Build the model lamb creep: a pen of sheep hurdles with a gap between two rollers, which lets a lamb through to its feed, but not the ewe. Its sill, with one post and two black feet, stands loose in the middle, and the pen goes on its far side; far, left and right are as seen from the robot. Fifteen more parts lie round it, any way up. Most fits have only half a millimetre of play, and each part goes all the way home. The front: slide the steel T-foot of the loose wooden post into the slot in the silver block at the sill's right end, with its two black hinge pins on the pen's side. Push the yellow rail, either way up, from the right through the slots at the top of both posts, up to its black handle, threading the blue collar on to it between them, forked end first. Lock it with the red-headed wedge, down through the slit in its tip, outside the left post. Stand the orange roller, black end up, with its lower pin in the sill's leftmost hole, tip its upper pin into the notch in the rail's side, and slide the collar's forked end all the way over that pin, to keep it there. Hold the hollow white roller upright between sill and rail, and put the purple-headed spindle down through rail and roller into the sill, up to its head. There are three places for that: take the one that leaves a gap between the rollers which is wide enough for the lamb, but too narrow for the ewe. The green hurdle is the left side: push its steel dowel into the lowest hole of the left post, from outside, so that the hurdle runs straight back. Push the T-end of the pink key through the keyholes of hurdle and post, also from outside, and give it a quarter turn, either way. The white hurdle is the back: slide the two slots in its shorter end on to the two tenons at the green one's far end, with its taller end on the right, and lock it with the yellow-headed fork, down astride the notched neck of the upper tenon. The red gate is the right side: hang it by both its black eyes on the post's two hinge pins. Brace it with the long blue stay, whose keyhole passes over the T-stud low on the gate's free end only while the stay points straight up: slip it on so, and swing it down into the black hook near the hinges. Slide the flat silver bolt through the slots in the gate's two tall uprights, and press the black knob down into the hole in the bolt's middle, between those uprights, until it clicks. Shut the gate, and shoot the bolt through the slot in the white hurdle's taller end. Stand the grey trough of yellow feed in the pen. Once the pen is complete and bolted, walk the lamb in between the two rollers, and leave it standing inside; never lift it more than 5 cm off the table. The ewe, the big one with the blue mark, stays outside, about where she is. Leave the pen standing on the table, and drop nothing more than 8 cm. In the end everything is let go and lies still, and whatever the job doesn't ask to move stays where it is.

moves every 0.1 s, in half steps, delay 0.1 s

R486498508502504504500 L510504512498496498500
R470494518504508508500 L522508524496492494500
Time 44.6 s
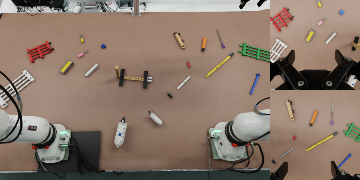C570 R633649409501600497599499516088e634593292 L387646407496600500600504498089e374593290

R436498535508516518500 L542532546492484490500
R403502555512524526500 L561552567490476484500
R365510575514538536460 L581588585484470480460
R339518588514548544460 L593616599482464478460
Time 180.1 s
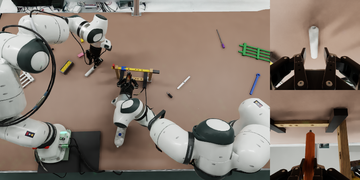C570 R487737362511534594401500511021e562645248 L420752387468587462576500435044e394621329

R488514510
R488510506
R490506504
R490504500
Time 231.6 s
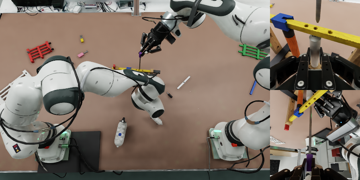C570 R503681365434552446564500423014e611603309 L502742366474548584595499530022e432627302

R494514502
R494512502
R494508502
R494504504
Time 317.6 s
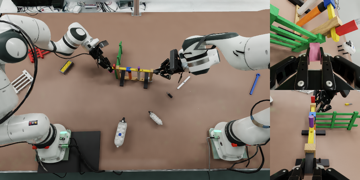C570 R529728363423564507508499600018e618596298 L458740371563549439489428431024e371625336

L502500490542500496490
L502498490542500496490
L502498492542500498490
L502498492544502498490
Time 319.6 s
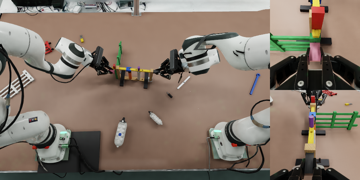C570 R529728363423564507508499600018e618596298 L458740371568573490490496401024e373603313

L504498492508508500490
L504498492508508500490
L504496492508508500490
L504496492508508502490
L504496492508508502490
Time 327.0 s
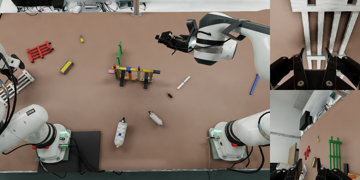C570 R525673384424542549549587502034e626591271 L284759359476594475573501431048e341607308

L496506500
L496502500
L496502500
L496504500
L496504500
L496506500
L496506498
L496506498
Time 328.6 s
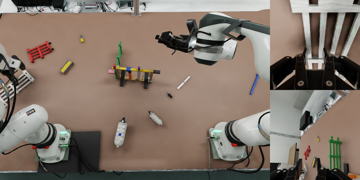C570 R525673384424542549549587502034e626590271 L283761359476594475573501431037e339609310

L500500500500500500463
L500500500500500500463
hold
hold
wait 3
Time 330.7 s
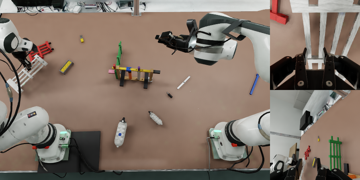C570 R525673384424542549549587502034e626590271 L315744381483595475578497437037e352603309

L681418562496480484490
L683414556496478482490
L686412550494478482490
L688410546494478482490
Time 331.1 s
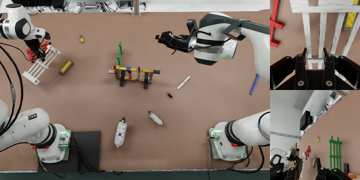C570 R525673384424542549549587502034e626590271 L342735392492596473583491445037e358603311

L690408542494478482490
L692408538494478482490
L692410536492478480490
L694412534492476480490
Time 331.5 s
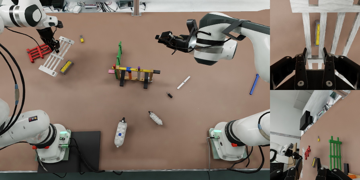C570 R525673384424542549549587502034e626590271 L369723400502596472588485455037e364603312

L694414534490476478490
L696418534488478478490
L698420532488478478490
L700422530488478478490
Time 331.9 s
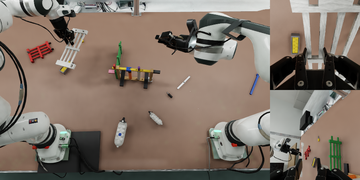C570 R525673384424542549549587502034e626590271 L397711406513595471591477466037e369604315

L702422528486478478490
L702420522486478476490
L704420518486478476490
L704422512484480476490
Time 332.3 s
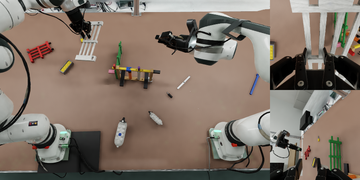C570 R525673384424542549549587502034e626590271 L426702410524593471592469477037e374608320

L706424504484480476490
L706430492484482478490
L704436484484482478490
L686446472486484480490
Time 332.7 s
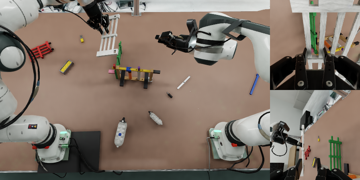C570 R525673384424542549549587502034e626590271 L456694411534589470591461489037e381613325

L668456468488486480490
L638468465488488482490
L616474465490490484490
L592482469490492486490
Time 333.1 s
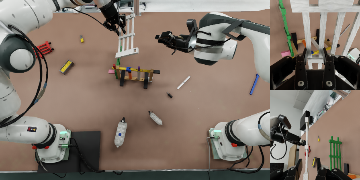C570 R525673384424542549549587502034e626590271 L479692406541586469590456496037e387616327

L580488471492494488490
L556494477492496488490
L540500482494498490490
L526494488494498490490
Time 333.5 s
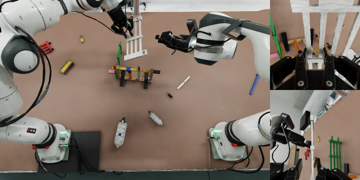C570 R525673384424542549549587502034e626590271 L489694403544584469589454499037e390618328

L518488488494498492490
L516480488496498492490
L514474486496500492490
L514474486496500492490
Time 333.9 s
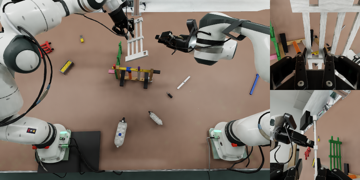C570 R525673384424542549549587502034e626590271 L490696404544584468588453500037e391619329

L514474486496500492490
L510476488496500492490
L504480492
L498486496
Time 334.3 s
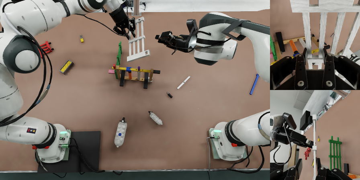C570 R525673384424542549549587502034e626590271 L492694402547582467587451501037e391618328

L494492498
L494498496
L496500494
L496502492
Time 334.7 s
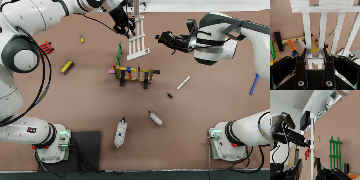C570 R525673384424542549549587502034e626590271 L492692403548581467586450502037e390618328

L496504492
L496504494
L496502496
hold
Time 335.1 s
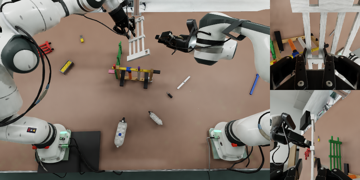C570 R525673384424542549549587502034e626590271 L492693402548581467586450502037e390618328

hold
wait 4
R490502506
R480504512
R460518524502500498500
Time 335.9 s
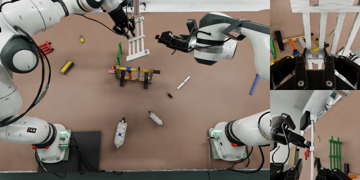C570 R525672384423542549549587502034e626591272 L491692402548581467586450501037e390617328

R442532533
R434542539
R432548545
R444542543
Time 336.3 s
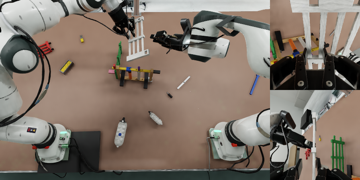C570 R518675387423541548549587503034e623591279 L491692402548581467586450501037e390617328

R454534540
R472520526
R484508514
R494500504
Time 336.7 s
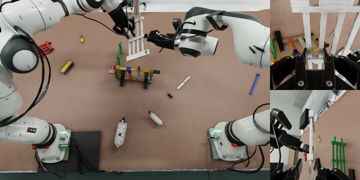C570 R511681392423542548549587502034e619594289 L491692402548581467586450501037e390617328

R498494498
R500494496
R502496494
R502498496
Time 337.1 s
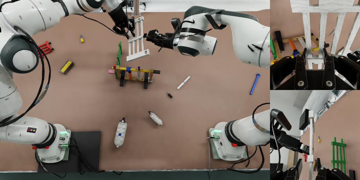C570 R510681393423542548549587502034e618594291 L491692402548581467586450501037e390617328

R502498498
R504498500
R504496500
hold
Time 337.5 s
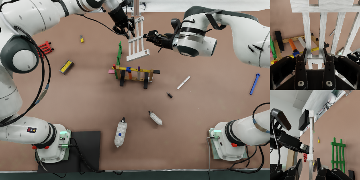C570 R510681392424542549550587502034e618594290 L491692402548581467586450501037e390617328

hold
hold
hold
hold
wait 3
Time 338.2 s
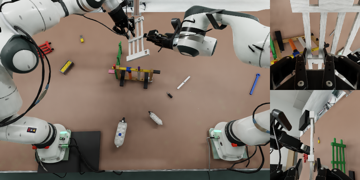C570 R511680393424542549550587503034e618594290 L491692402548581467586450501037e390617328

hold
R500504498
R500504498
R492508502
R484514508
R476518514
R468524520
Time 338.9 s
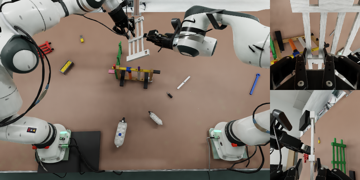C570 R510680392424542550549587502034e618594290 L491693402548581467587450501037e390618328

R464526524
R464526526
R468524522
R472520518
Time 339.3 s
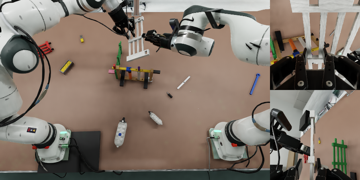C570 R508681394424541550549587503034e617595293 L491693402548581467587450501037e390618328

R476516516
R480514512
R480512512
R482514512
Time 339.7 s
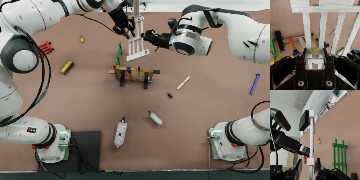C570 R507682395424542550549587502034e617596295 L491693402548581467587450501037e390618328

R482514512
R482516512
R482516512
R482516512
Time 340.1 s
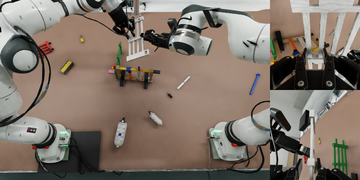C570 R506682395424542550549587503034e616596295 L491693402548581467587450501037e390618328

R482514512
R482514512
R484514512
R490512512
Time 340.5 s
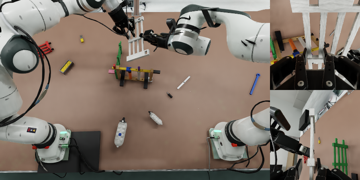C570 R505683395424542549549587503034e616596297 L491693402548581467587450501037e390618328

R496506508500500500465
R500500504500500500465
R502496500500500500466
R502494496500500500480
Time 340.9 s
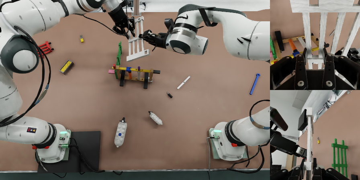C570 R504685397424542549550587502017e614598299 L491692402548581467586450501037e390618328

R504494496500500500485
R504496496500500500485
R504496496500500500485
R504496496
R504496496
R504496496
R504496496
R502496496
R502496496
R502496496
R502498496
R502498496
R500498496
hold
L498504502
L498504502
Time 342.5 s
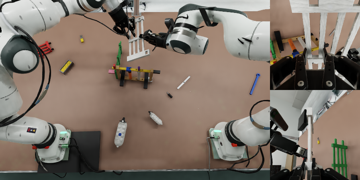C570 R504685397424543549550587502015e615597299 L492692402548581467586450501037e390618328

L498504502
L498504504
L498504504
L498502504
L498502504500498502514
L498502504500498502510
L498502504500498502510
L498502504
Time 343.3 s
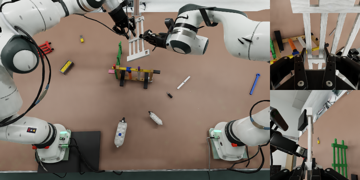C570 R504684396424543549550587502015e615597299 L491692402548581467587450502045e390618328

hold
hold
hold
hold
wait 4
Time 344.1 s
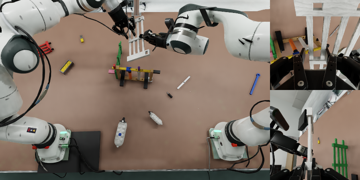C570 R504684396424543549550587502015e615597298 L491693402547582467587450502047e390618328

L504500496
L498490500
L492482506
L480468514502502500500
L468460520
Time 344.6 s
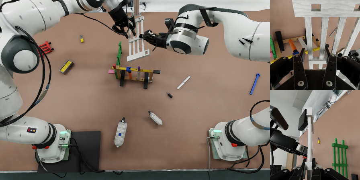C570 R504684396424542549550587502015e615597298 L491691403547582467587450502047e390618328

L436478539512506510500
L407498555522510520500
L375536573534520532493
L355562583542528538493
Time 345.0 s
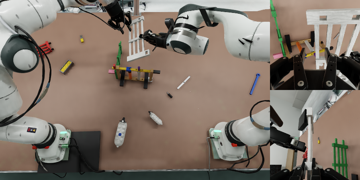C570 R504684396424542549550587502015e615597298 L483690410541587473590456496047e389618328

R500484502 L339578586546538544494
R500468502 L333584590548544548500
R500448510504496494490 L333580588548550552500
R500432518508494490490 L333574584545556554500
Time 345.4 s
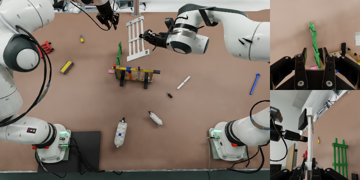C570 R504683396423543548550587503015e615597298 L459701425515598490595483474040e389618329

R502442530512490482490 L337560576539560554500
R504460538516488476490 L341546570535564556500
R504490544520484472490 L349534561529566556500
R504512550522480470490 L357524555525570556500
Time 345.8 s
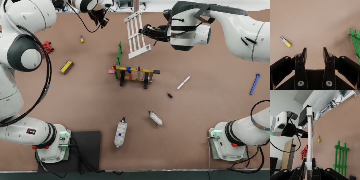C570 R503677399423547544557581513015e615597297 L435712441486598512583518448040e389619329

R499538558524476466490 L370516545519572558500
R497556566524472464490 L378510537513572558500
R493574572528464460490 L392508527509574558500
R491582580530458458490 L404508521503574558500
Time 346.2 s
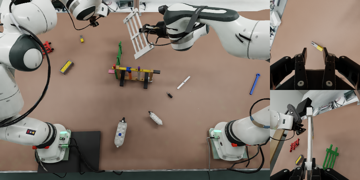C570 R504682404427556538567566532015e614599302 L417716452465588533551547428040e389619329

R489590586532450458490 L416510511499574556500
R487596588534446458490 L424514505495574558500
R483600588534442460490 L434518495491574556500
R477600588534438462490 L442522487487574556500
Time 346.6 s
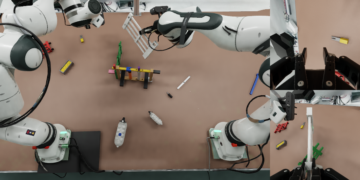C570 R505696413433569528568543559015e611605312 L406719459456574551506559419040e388618329

R475600588534434464490 L450528478483574556500
R473598590534430466490 L454532470481574556500
R473594592532432472490 L460542460479574556500
R473590592530434474490 L462548452477572556500
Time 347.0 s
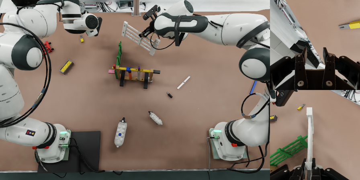C570 R505713421441579517551520584015e606616324 L401724461458564564460550424040e387618329

R471584588526438480490 L467554442473568554500
R471578582522442482490 L469558436474566552500
R469568568518452488490 L471566432472562548500
R469558558516460492490 L471572428472560546500
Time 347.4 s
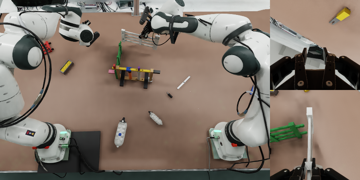C570 R505727430449585507525507596015e602629333 L399733457466560572424528441040e387618329

R470544538514472498490 L471580432474554540500
R472532522512482500490 L473584438476546536500
R476520510510488502490 L474578456480532526500
R480510506508490502490 L476568474486520516500
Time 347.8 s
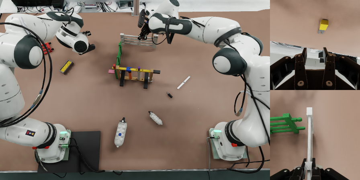C570 R503735433451587504514504599015e599639338 L396744450474561575408507462040e386619330

R484504506510492502490 L480544484490510510500
R486502508510494502490 L482524490492506504500
R488502510508496502490 L484510494494502502500
R490502512508496502490 L484502492
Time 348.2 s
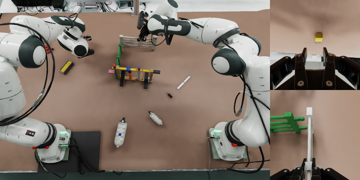C570 R502736432451587503512504599015e599640338 L396751448475562574406501467040e387622333

R492502512508496502490 L484502490
R492500514508496502490 L484504490494502502500
R492500514508496502490 L486502490
R492500514508498504490 L488502492
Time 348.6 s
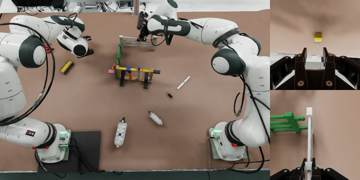C570 R502737432451587503511503599015e599640338 L395751448475563573405500468040e386622333

R492500510506498504490 L494500492
R494500506 L498498494
R494498502 L500498494
R496496502 L500498494
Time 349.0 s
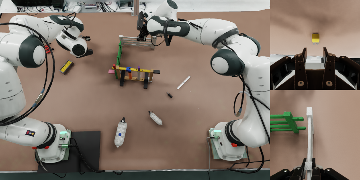C570 R501737433450587505510500600015e598640338 L394752448475564573405499468040e386622333

R496496502 L500498494
R496496502 L500498494
L500496494
L500496496
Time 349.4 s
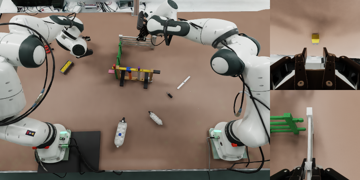C570 R501737433449586505510500599015e598640338 L394752447475564573405499468040e386622333

L500494498
L500496498
hold
hold
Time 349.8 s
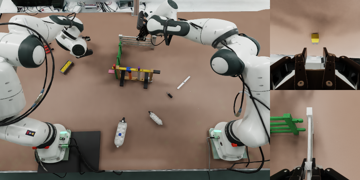C570 R501737433449586505510500599015e598641338 L394751447475564573405499468040e386622333

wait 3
R502506496
R502512494
R502516494
R502518492
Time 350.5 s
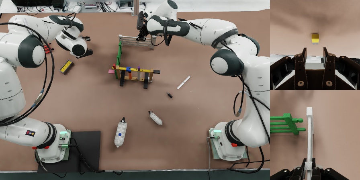C570 R500737433449586505510500599015e598641338 L394751447475564573405499468040e386622332

R502516494
R502512494
R502506494
R500502496
